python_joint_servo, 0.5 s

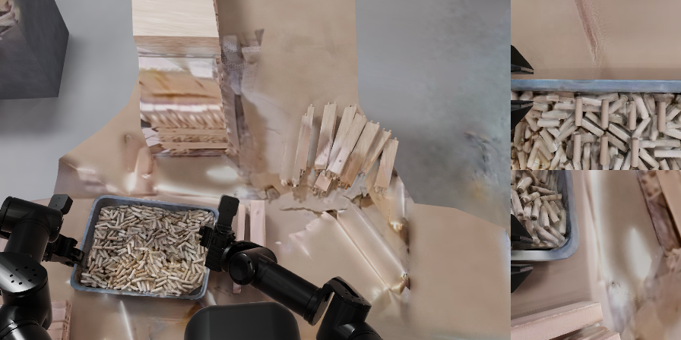R joints -35 -2 66 -63 -88 7 -54, 529 69 47, 59 11 -80, -18 -95 -26, 21. L joints -67 40 -101 -34 70 58 -39, 450 455 46, -5 -20 -98, -14 -97 20, 26. Camera 10 -9 1320, 49 -3 -87, -5 -100 1
right.servo_j([-0.615, -0.039, 1.145, -1.094, -1.538, 0.130, -0.939])
right.gripper.move(0.021)
left.servo_j([-1.163, 0.700, -1.764, -0.585, 1.220, 1.021, -0.687])
left.gripper.move(0.026)

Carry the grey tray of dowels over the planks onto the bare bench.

right.servo_j([-0.614, -0.049, 1.142, -1.121, -1.542, 0.136, -0.958])
left.servo_j([-1.172, 0.716, -1.763, -0.611, 1.224, 1.034, -0.674])
left.gripper.move(0.027)
